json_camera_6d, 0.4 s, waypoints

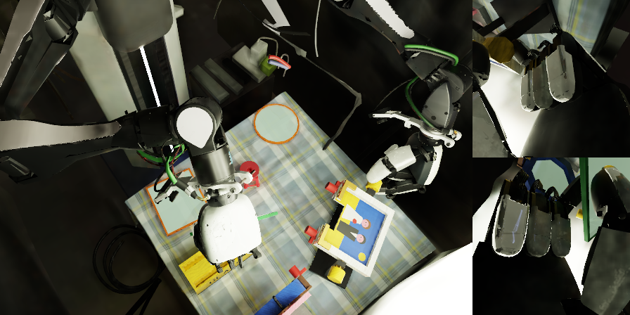R -17 120 733, 38 10 92, -22 -96 19, 5, tips 45 87 64, 45 56 69, 24 75 6, 38 73 -9, 50 73 -26. L 287 55 863, -65 73 -22, 42 58 70, 25, tips 38 -97 71, 39 -45 74, 23 -73 11, 38 -72 -3, 48 -73 -18. Camera 924, 0 -43 -90
{"right": {"position": [-0.017, 0.120, 0.733], "rotation": [-0.899, 0.270, 0.345, -0.215, -0.958, 0.190], "gripper": 0.005, "thumb": [0.045, 0.087, 0.064], "index": [0.045, 0.056, 0.069], "middle": [0.024, 0.075, 0.006], "ring": [0.038, 0.073, -0.009], "little": [0.050, 0.073, -0.026]}, "left": {"position": [0.287, 0.055, 0.863], "rotation": [-0.641, -0.358, 0.679, 0.415, 0.583, 0.698], "gripper": 0.025, "thumb": [0.038, -0.097, 0.071], "index": [0.039, -0.045, 0.074], "middle": [0.023, -0.073, 0.011], "ring": [0.038, -0.072, -0.003], "little": [0.048, -0.073, -0.018]}}

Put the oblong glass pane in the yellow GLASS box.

{"right": {"position": [-0.027, 0.155, 0.745], "rotation": [-0.888, 0.450, -0.098, -0.456, -0.829, 0.324], "gripper": 0.000, "thumb": [0.045, 0.087, 0.064], "index": [0.045, 0.056, 0.069], "middle": [0.024, 0.075, 0.006], "ring": [0.038, 0.073, -0.009], "little": [0.050, 0.073, -0.026]}, "left": {"position": [0.287, 0.055, 0.863], "rotation": [-0.641, -0.356, 0.680, 0.416, 0.583, 0.698], "gripper": 0.000, "thumb": [0.038, -0.097, 0.071], "index": [0.039, -0.045, 0.074], "middle": [0.023, -0.073, 0.011], "ring": [0.038, -0.072, -0.003], "little": [0.048, -0.073, -0.018]}}
